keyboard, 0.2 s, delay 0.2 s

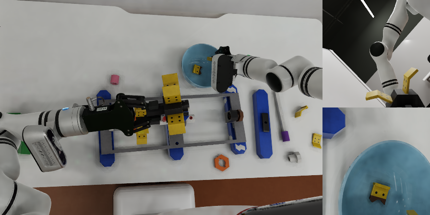R 319 817 369, -15 87 48, -11 -49 86, 4. L 73 535 122, 95 -28 11, 29 71 -64, 22. Camera 892, 16 96 23, 99 -17 0

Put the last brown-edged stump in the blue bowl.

R> f3 x4 L> x22
